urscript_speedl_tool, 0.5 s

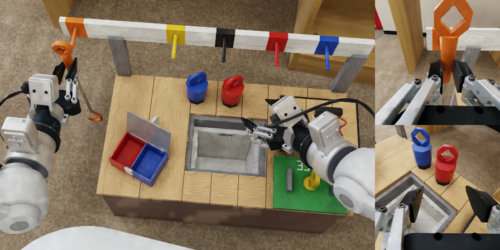R 136 871 404, -46 58 67, 81 -4 59, 63. L -220 785 464, 13 28 95, 99 0 -14, 17. Camera 1184, 0 92 39, 100 0 0

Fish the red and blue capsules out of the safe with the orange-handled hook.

speedl(in_tool([0.012, 0.003, 0.050, -0.28, 0.18, 0.23]), a=5) # right
rq_move(88) # right
speedl(in_tool([-0.071, -0.005, 0.048, 0.05, 0.00, -0.02]), a=5) # left
rq_move(255) # left
